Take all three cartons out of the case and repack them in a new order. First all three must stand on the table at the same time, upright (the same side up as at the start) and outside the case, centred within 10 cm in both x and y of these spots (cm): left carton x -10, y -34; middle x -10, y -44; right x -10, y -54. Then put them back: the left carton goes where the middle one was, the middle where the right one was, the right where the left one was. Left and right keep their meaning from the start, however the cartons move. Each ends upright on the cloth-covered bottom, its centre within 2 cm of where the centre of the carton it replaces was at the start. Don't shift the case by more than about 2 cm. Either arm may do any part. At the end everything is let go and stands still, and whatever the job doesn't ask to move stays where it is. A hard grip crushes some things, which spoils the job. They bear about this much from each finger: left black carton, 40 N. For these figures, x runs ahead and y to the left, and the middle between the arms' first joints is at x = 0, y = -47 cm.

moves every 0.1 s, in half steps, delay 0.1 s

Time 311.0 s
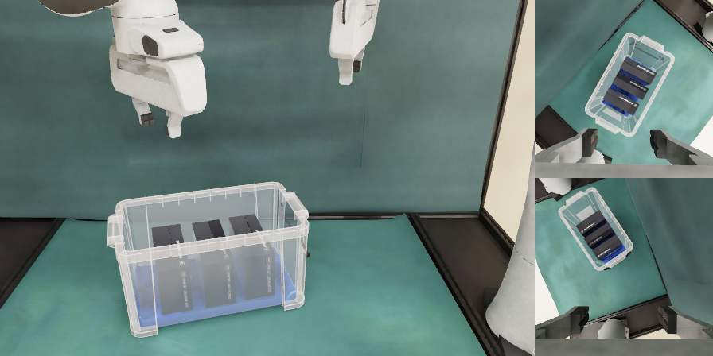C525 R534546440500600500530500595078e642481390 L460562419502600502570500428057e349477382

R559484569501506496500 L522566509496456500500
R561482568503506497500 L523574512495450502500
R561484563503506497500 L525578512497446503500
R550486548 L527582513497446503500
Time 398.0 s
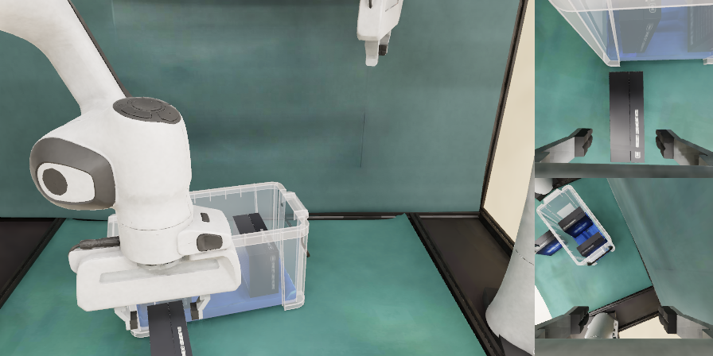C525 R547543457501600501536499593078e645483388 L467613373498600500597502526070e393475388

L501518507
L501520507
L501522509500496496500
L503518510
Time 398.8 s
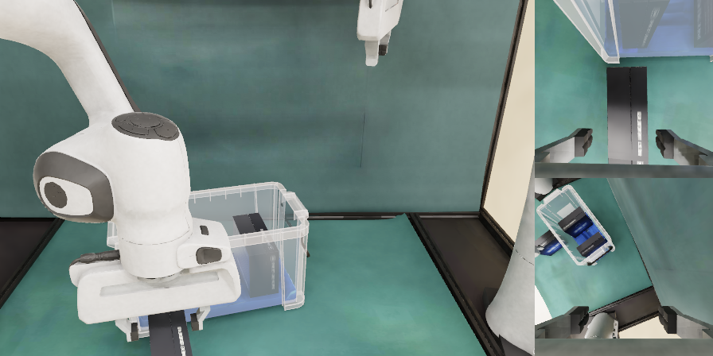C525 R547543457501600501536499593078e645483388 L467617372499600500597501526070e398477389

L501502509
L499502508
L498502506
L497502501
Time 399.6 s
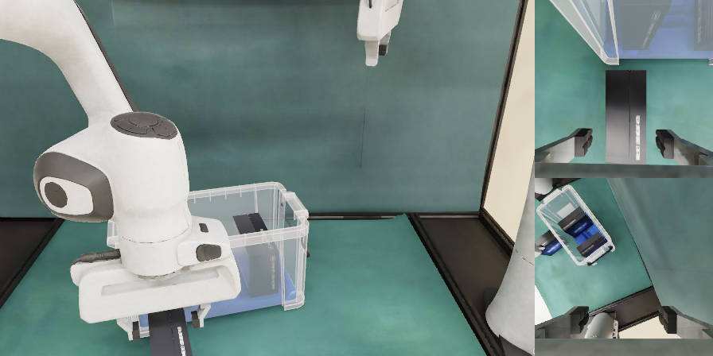C525 R547543457501600501536499593078e645483388 L467617373500600500596500528070e398477390

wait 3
L501508509
L501516513
L500528515
L500538515
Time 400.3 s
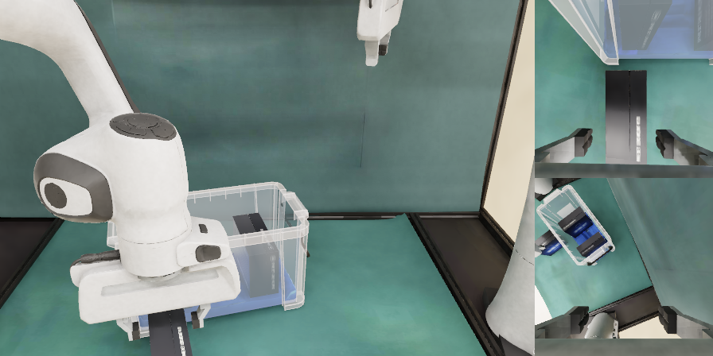C525 R547543457501600501536499593078e645483388 L467618374500600500596500527070e399477390

L501540509
L502538505
L504526501
L507514499
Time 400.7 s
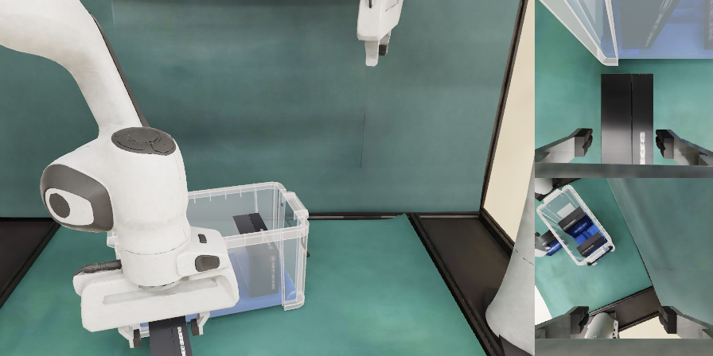C525 R547543457501600501536499593078e645483388 L466623376500600500596500528070e404479392

L510504497500500500495
L512500498500500500495
L510498497500500500495
L508500497500500500495
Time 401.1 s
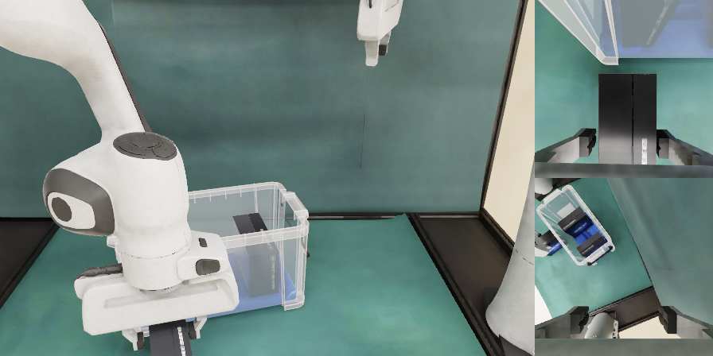C525 R547543457501600501536499593078e645483388 L467624376500600500596500528062e406480392

L503502497499500502495
L501502498499500502495
L500502500499500502495
L500502500501500503495
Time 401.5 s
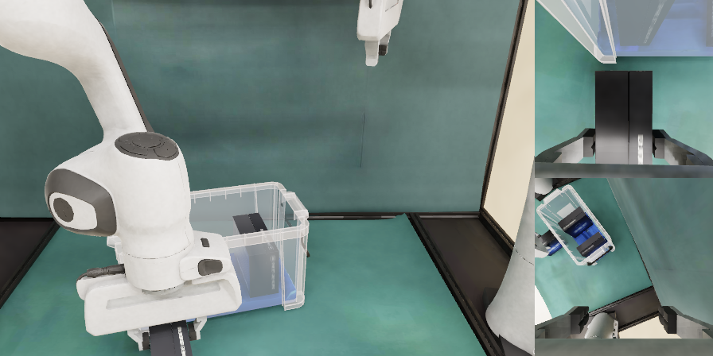C525 R547543457501600501536499593078e645483388 L467624375501600500596500527054e406480392

L499500502501500503495
L499488502501500503508
L499474502
L497442501
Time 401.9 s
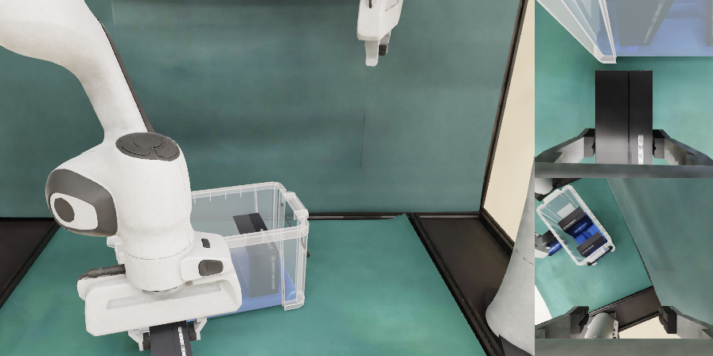C525 R547543457501600501536499593078e645483388 L467624375500600500596500528054e405480392

L497412501
L496370505
L493340512504502495500
L490322515504502495500
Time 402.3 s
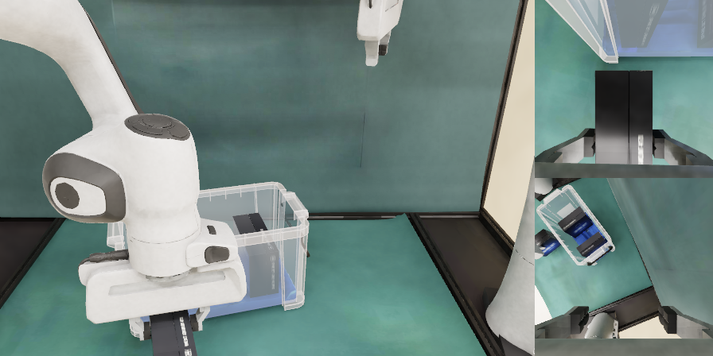C525 R547543457501600501536499593078e645483388 L469615374497600498596503529054e397477389

L483316515502502494500
L482320523502504494500
L482328527502504494500
L487370553
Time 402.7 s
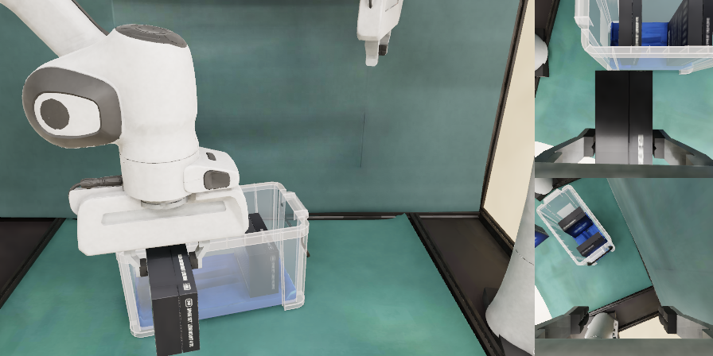C525 R547543457501600501536499593078e645483388 L470590376498600500596502528054e374473385

L492410572
L496444589
L497472572
L498486579
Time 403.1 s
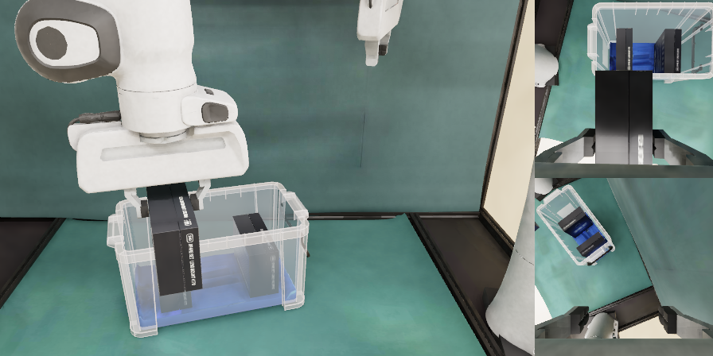C525 R547543457501600501536499593078e645483388 L470576383500600500596499528054e362474384

L501490584
L503494598
L503494583
L506496587
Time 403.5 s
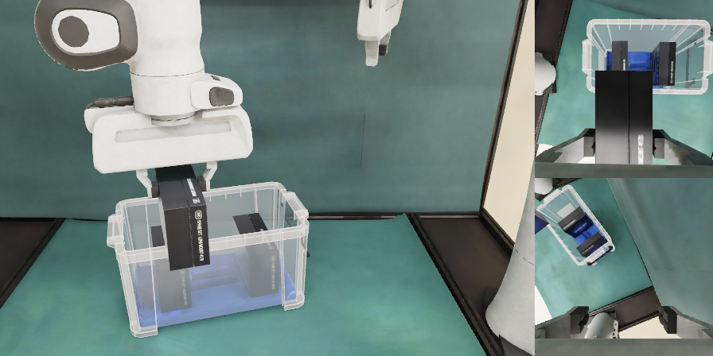C525 R547543457501600501536499593078e645483388 L471575395501600499596499529054e362474385

L510498588
L512498598
L510500582
L511500586
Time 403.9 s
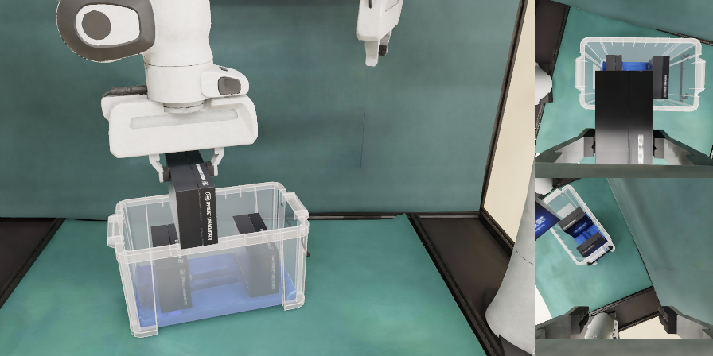C525 R547543457501600501536499593078e645483388 L473575407501600499596499529054e365473387

L511502584
L511500586
L508500570
L508506561
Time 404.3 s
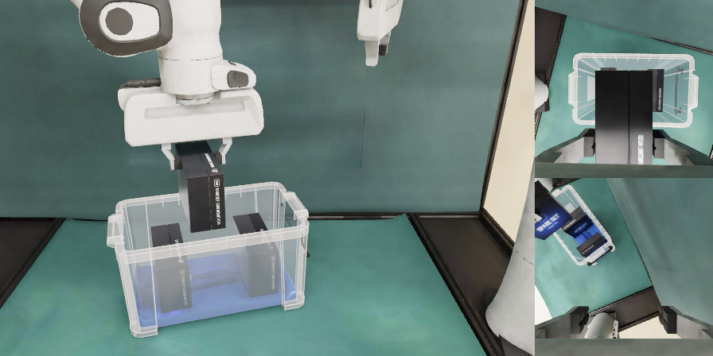C525 R547543457501600501536499593078e645483388 L474575418500600499596500529054e370473389

L505510552
L505512547
L504512543
L504510538
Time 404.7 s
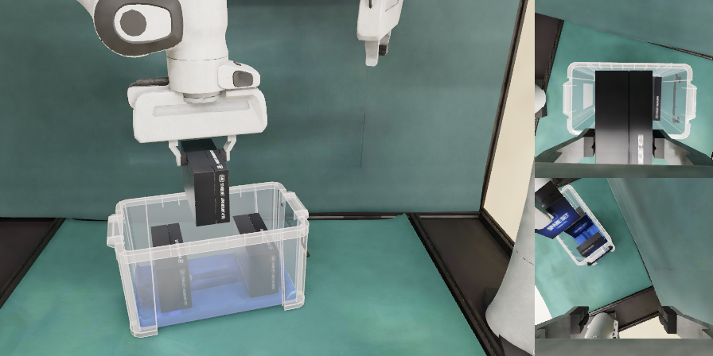C525 R547543457501600501536499593078e645483388 L475577424499600499596501529054e373473391

L503506531
L503508525
L502510522
L500512522
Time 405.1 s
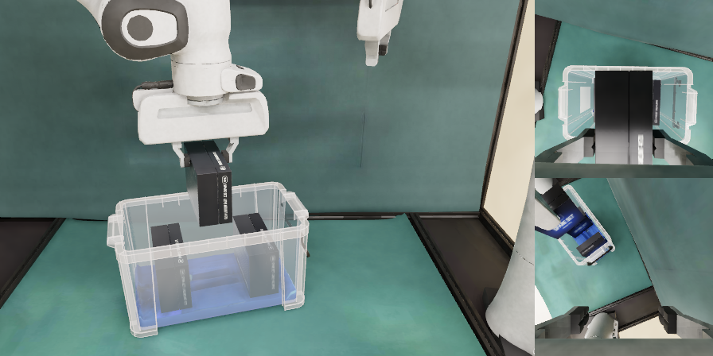C525 R547543457501600501536499593078e645483388 L476578426499600499596501529054e376473392

L498516521
L498510521
L497506518
L496500516
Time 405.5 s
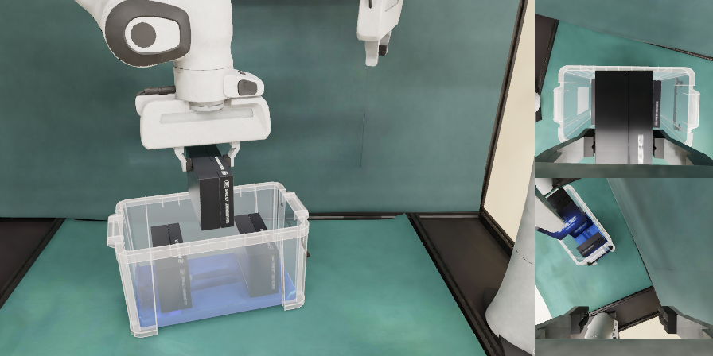C525 R547543457501600501536499593078e645483388 L476581427499600499596501529054e377473393

L496498516503504499500
L496496516503504497500
L496496516503504497500
L497496514
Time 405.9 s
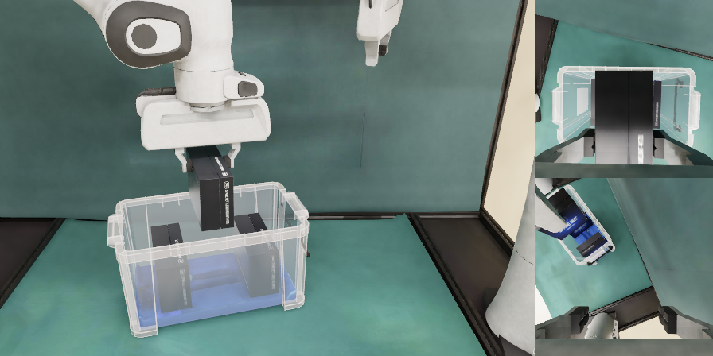C525 R547543457501600501536499593078e645483388 L476581428499600499596501529054e378473393

L495498507
L496498500
L498498495
L498498495
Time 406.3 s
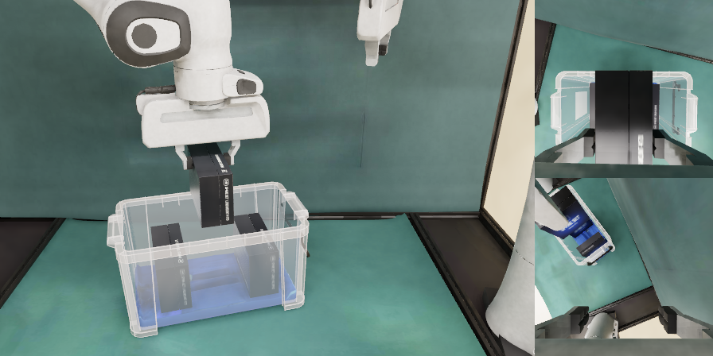C525 R547543457501600501536499593078e645483388 L476581430500600500596500528054e378473393

L495498496
L494498498
L494498500
L494498500
L494498498
L494498498
L496498499
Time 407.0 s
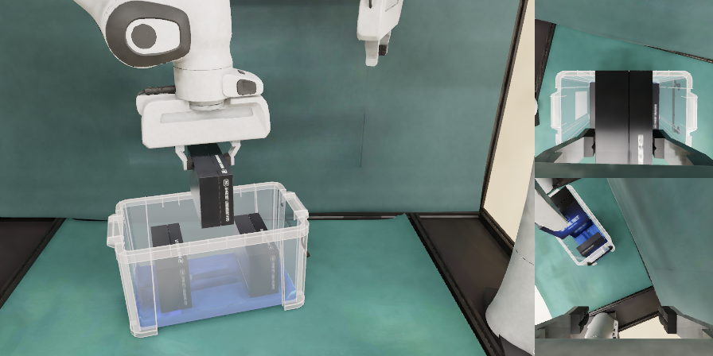C525 R547543457501600501536499593078e645483388 L476581429500600500596500527054e378473393

hold
hold
hold
hold
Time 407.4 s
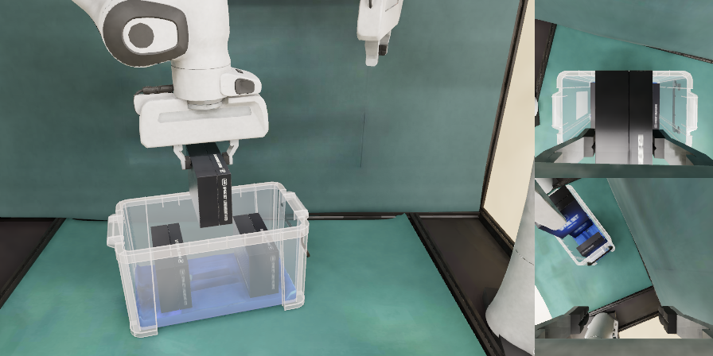C525 R547543457501600501536499593078e645483388 L476580429500600500596500527054e377473393

hold
L503510499
L501518498
L501536498
L503550499
L504568500
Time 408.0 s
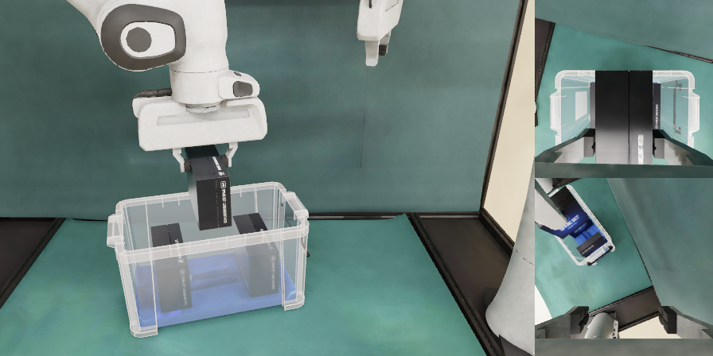C525 R547543457501600501536499593078e645483388 L475582429501600500596499527054e377473393

L508584501
L510600502
L513604501
L513584501
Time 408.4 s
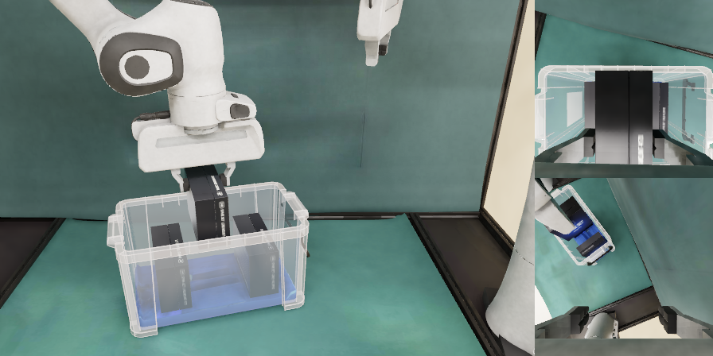C525 R547543457501600501536499593078e645483388 L474592429502600501596498527054e382473395

L512576503
L512564503
L512558503
L510544502
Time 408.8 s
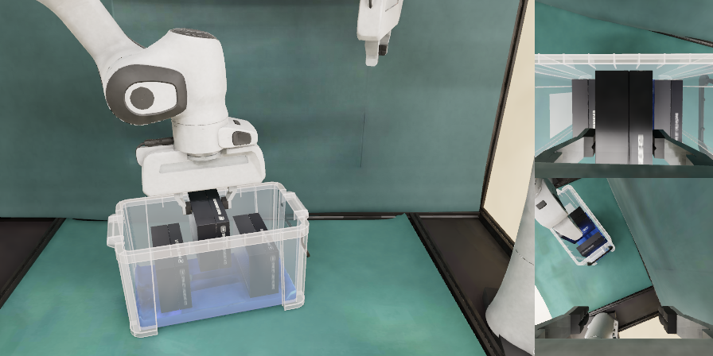C525 R547543457501600501536499593078e645483388 L475602429501600500596499527054e390475398

L508542501
L507538503
L507536503
L507536503
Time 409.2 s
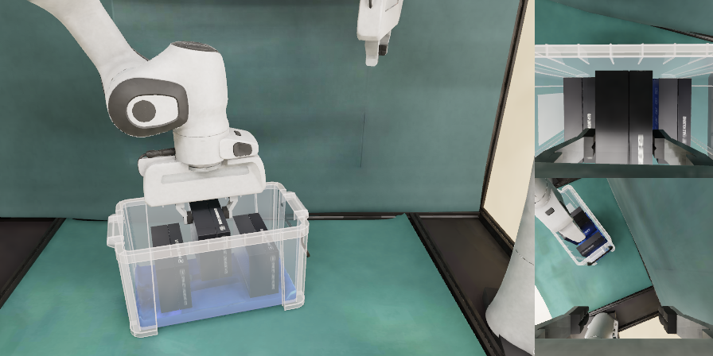C525 R547543457501600501536499593078e645483388 L475606429501600500596499527054e394476400

L507532503
L507534503
L507534503
L507534503
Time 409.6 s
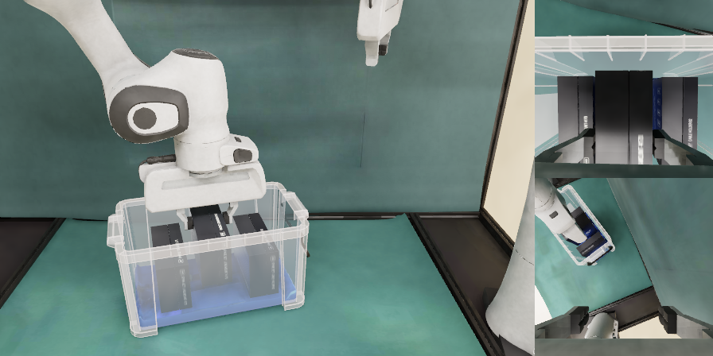C525 R547543457501600501536499593078e645483388 L475609429501600500596499527054e396477401

L507530503
L507524503
L507520503
L507516503
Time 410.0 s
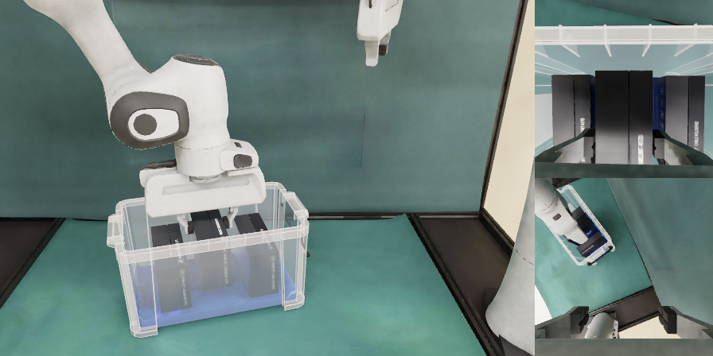C525 R547543457501600501536499593078e645483388 L475611429501600500596499527054e398477402

L507516503
L507516503
L509514504
L509510506
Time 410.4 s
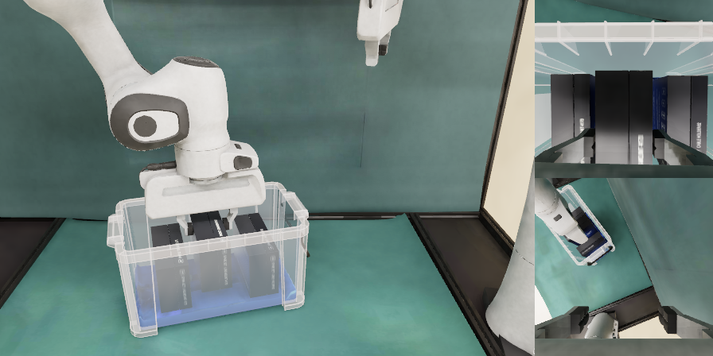C525 R547543457501600501536499593078e645483388 L475611429501600500596499527054e398477402

L509506506
L509502506
L505498504
L501496503
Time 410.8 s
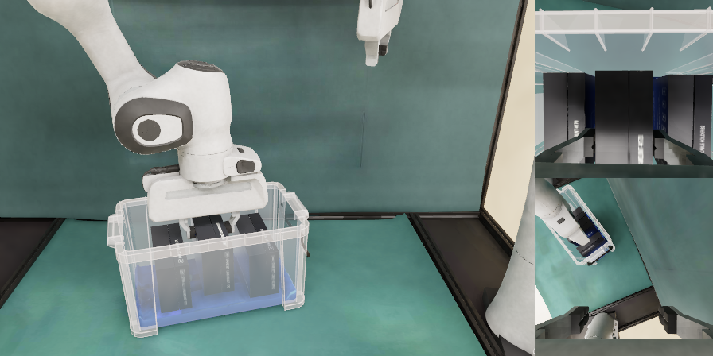C525 R547543457501600501536499593078e645483388 L476613429500600500596500528054e400478403

L499496502
L497498501
L496498500
L496498499
L496498499
L496498499
L496498499
L496498499
L496498499
L498504499
L501510498
L503516499
L504522500
L506528500
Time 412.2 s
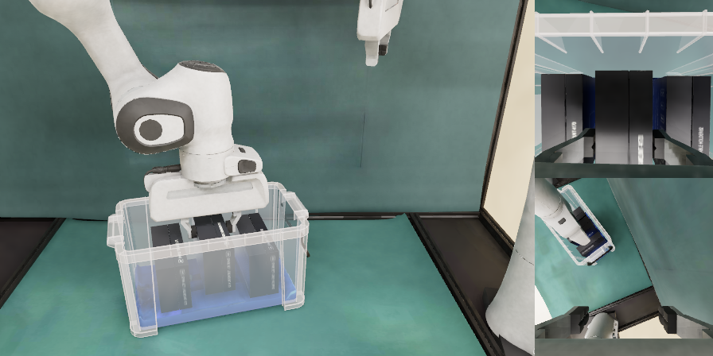C525 R547543457501600501536499593078e645483388 L476613429500600500596500528054e401478403

L508530501
L514530503
L517530505
L518524503
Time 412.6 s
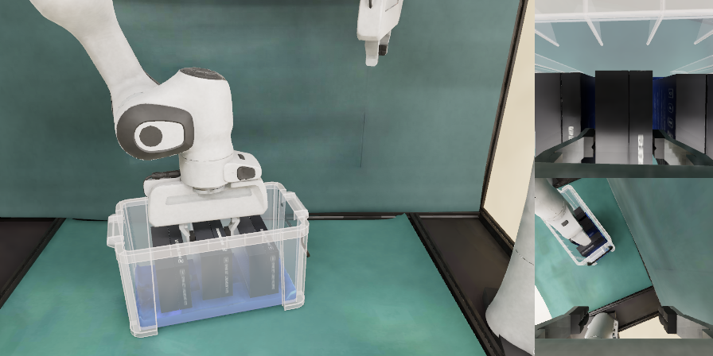C525 R547543457501600501536499593078e645483388 L475616429499600500596501527054e403479404

L516518502
L514512502501500498514
L514510502501500498512
L513508501501500496508
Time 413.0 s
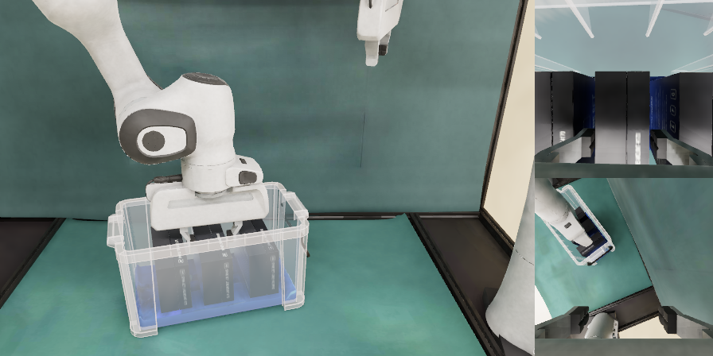C525 R547543457501600501536499593078e645483388 L476618429499600500596502527062e405480405

L511508500
L509510499
L507510499
L507500499
